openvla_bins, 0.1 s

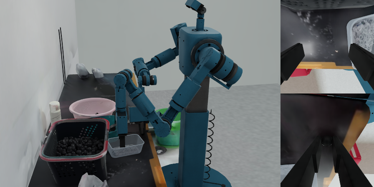R 12 224 1841, 5 100 8, 98 -6 17, 16. L -86 221 1518, 1 94 34, -12 -34 93, 72. Camera 863, 0 -94 -34

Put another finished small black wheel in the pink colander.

129 125 128 128 128 127 0 128 128 128 128 128 128 255
